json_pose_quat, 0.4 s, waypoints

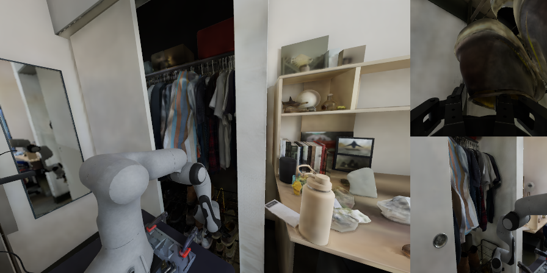R 576 -113 -377, 45 -52 -72, 75 66 0, 35. Camera -133 -413 494, 84 52 -17, 52 -85 -7
{"arm": {"position": [0.576, -0.113, -0.377], "rotation": [0.338, 0.383, 0.846, -0.153], "gripper": 0.035}}

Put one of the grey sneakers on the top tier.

{"arm": {"rotation": [0.338, 0.382, 0.846, -0.153], "gripper": 0.000}}
